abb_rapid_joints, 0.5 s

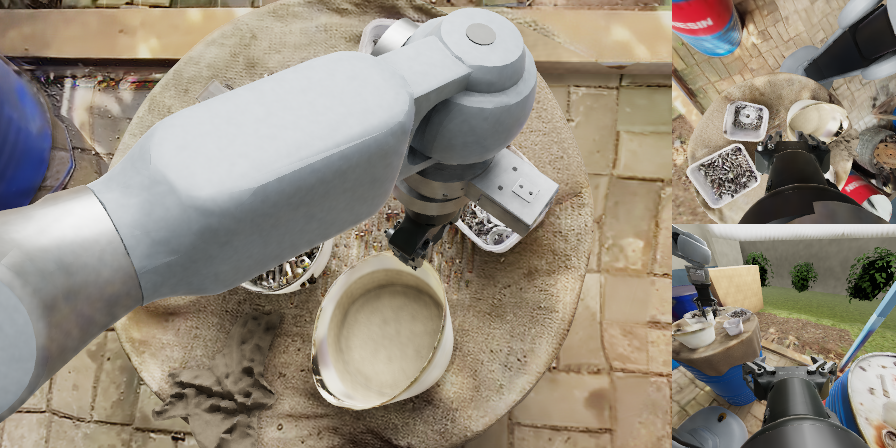R joints -143 47 111 122 54 -30 -48, 309 -457 214, 76 31 -57, 39 -92 2, 102. L joints 131 78 -79 -82 -43 18 75, 442 53 111, -18 12 -98, -80 56 21, 32. Camera 299 4 881, 22 17 -96, 3 -98 -17
T_ROB_R: MoveAbsJ [-142.7,46.9,110.9,121.7,54.5,-30.2,-48.1], vmax, fine, tool0;
T_ROB_R: g_MoveTo 101.8;
T_ROB_L: MoveAbsJ [131.5,78.4,-78.7,-81.8,-43.1,17.6,74.6], vmax, fine, tool0;
T_ROB_L: g_MoveTo 31.5;

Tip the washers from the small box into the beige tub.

T_ROB_L: MoveAbsJ [130.8,78.6,-79.1,-81.2,-43.5,17.3,75.5], vmax, fine, tool0;
T_ROB_L: g_MoveTo 32.3;
